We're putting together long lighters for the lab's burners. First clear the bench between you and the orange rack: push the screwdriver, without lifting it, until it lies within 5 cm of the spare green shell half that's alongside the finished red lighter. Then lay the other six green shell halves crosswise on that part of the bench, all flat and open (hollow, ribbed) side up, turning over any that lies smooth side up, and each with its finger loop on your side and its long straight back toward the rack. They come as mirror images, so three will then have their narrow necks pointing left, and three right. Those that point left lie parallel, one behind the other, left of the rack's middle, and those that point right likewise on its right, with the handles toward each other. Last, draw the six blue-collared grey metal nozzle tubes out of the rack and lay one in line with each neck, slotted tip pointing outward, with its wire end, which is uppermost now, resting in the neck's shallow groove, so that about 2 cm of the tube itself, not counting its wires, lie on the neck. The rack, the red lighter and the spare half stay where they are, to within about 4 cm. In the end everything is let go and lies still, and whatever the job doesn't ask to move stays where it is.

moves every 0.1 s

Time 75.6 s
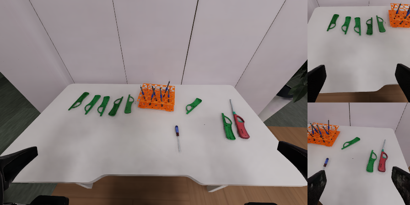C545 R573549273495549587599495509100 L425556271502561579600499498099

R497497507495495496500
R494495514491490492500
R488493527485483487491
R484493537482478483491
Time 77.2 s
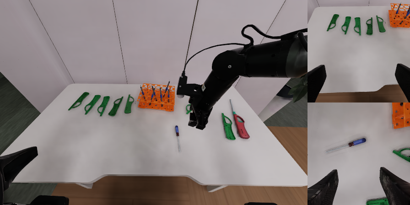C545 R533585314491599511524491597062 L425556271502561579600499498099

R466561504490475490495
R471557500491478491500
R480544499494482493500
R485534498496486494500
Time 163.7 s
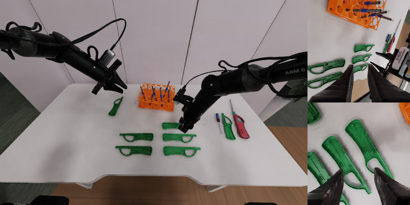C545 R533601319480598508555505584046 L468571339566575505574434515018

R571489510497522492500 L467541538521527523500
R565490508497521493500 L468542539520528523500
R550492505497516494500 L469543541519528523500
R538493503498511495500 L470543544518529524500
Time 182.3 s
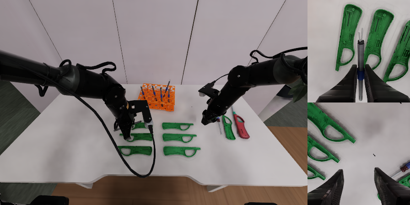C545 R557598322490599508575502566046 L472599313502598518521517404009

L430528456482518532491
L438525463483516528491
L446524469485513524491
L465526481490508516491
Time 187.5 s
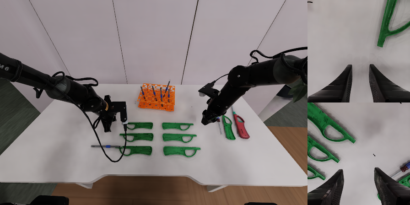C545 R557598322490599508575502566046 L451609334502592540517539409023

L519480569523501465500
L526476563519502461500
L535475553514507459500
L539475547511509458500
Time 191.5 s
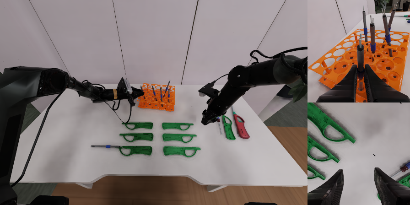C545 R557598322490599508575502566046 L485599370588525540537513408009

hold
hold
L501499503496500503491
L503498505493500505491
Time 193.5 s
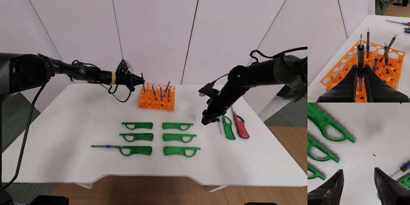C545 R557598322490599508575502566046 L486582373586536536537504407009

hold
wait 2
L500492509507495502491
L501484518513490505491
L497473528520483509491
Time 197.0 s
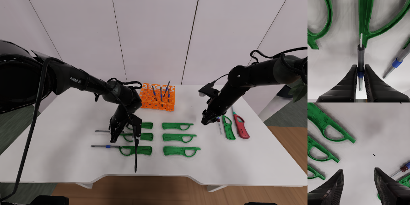C545 R557598322490599508575502566046 L453612316450587500501501400009

L497503498
L498501499
hold
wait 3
L499503500500501496491
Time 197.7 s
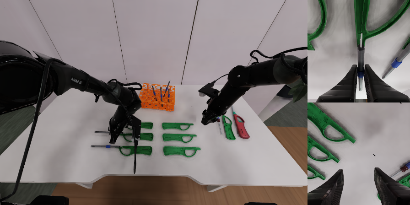C545 R557598322490599508575502566046 L452613315450586500501500400009

L499505500500502493491
L500506500500502493491
L502504501500501495491
L503502501
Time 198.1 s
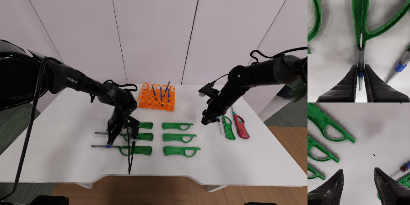C545 R557598322490599508575502566046 L451615315454589501499500400009

L503501500
L503501499
L502500499
L502500499
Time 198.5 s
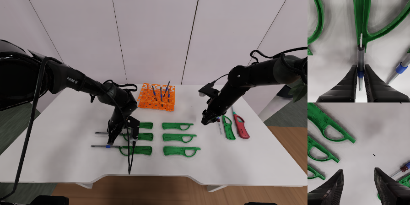C545 R557598322490599508575502566046 L451615315455589501499501400009

L502500499
L502500499
hold
hold
hold
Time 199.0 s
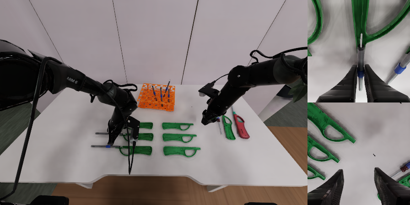C545 R557598322490599508575502566046 L451615315455589501499500400009

L501500500500500500515
L500500500500500500515
L500500500500500500511
hold
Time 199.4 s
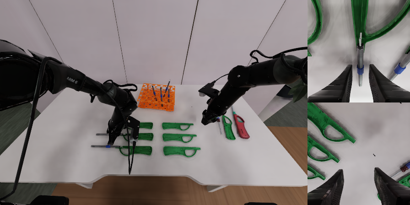C545 R557598322490599508575502566046 L451615315455589501499500400023

hold
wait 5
R504502512507500498500 L500490500
R509504525514500497500 L500480500
R513503541525499496491 L500472500
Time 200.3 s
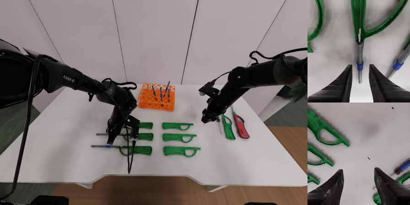C545 R558598327492598517575495566044 L451612315455590500499500400023

R515501553533497496491 L500467500
R509494557537495498489 L500477501
R502487557538492500493 L500487501
R490481556537489504493 L500494500
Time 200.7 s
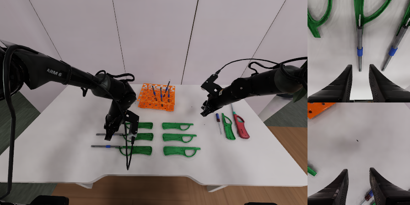C545 R561595344493584554571467562031 L451607315455589500499500400023

R482479555535486506500 L500496500
R469478553532482512495 L500496501
R459479550529478515500 L500496501
R450484541522475519500 L501496501
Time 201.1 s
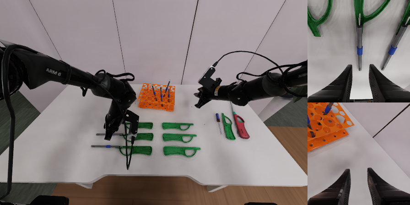C545 R553589362473559576564452560025 L451606315455589500499500400023

R445489532517472522500 L501498500
R444500514508469523500 L500499500
R445508499501467523500
R453514484494468520500
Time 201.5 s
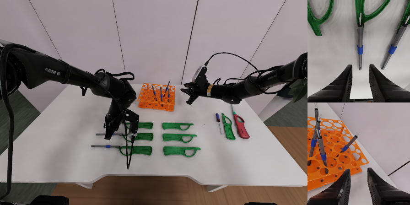C545 R536589368437541566552459575025 L451605315455589500499500400023

R460518474490469518500
R472516474489475514500
R481514476490481510500
R489508484494489506500
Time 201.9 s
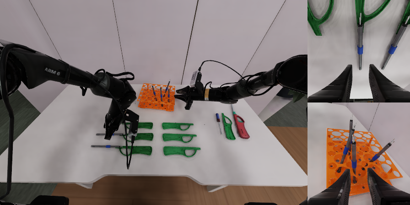C545 R528594362418536545537473589025 L451605315455589500499500400023

R494503491497494504500
R497501496498497503500
R498501498499498503500
R498501498
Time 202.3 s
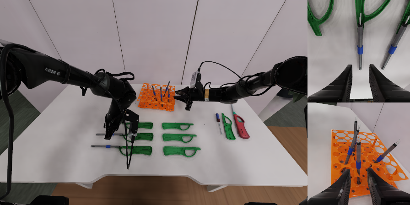C545 R527594360416535541534475591025 L451605315455589500499500400023

R498502497
R498501498
hold
hold
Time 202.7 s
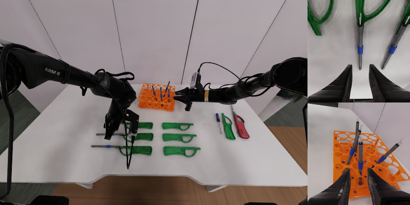C545 R527594359415534540533476591025 L451605315455589500499500400023

hold
hold
R492504506499502500500
R484509512498503500500
R480510514498503499500
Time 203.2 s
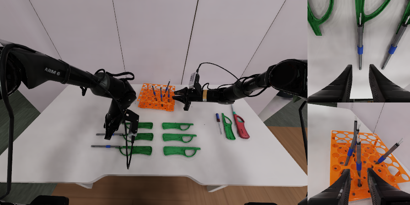C545 R525596362415534540534477591025 L451605315455589500499500400023

R478510513
R483507509
R489505507
R494503504
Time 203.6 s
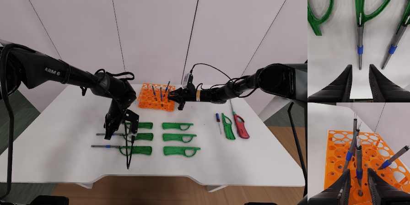C545 R520598364415535540534478591025 L451605315455589500499500400023

R497501503
R498500503
R498500502
R497500502
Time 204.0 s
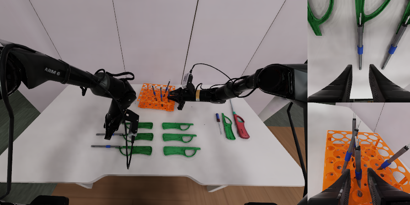C545 R520598364416535541535478591025 L451605315455589500499500400023

R498500501
hold
hold
R500500500500500500481
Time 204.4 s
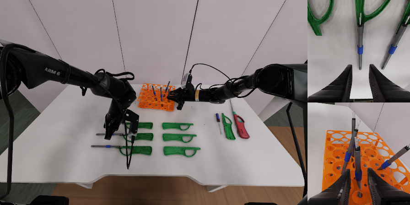C545 R519598365416536541535478591019 L451605315455589500499500400023

R500500500500500501481
R500500500500500501493
hold
hold
hold
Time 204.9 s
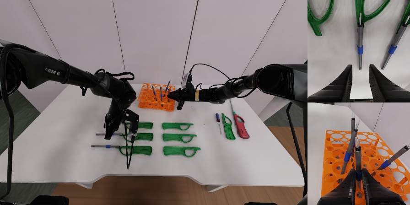C545 R519598365416535541536478591009 L451605315455589500499500400023

R501498502496499503492
R503497504493499505492
R504493505491499506492
R505491504491499506492
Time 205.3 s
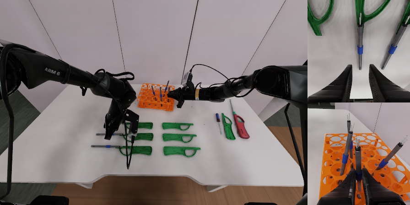C545 R519597366414533539537487592009 L451605315455589500499500400023

R504482502494499504492
R503474500496499502492
R503466499
R502457500
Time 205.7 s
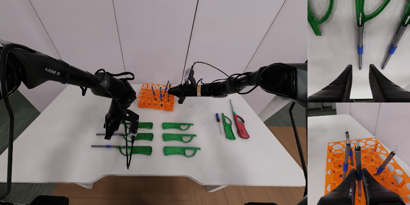C545 R519591366413533537537494593009 L451605315455589500499500400023

R503460501
R503467501
R503480500
R503488500
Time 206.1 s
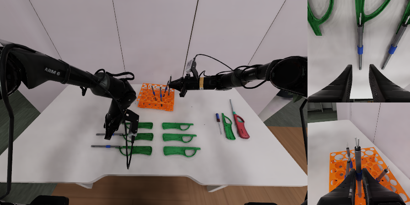C545 R519582367413532536536494593009 L451605315455589500499500400023

R503493500
R503494500
R503494501
R503494501
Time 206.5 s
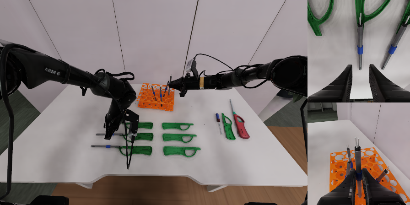C545 R519582367413533536536494593009 L451605315455589500499500400023

R503495501
R503497501
R502498501
hold
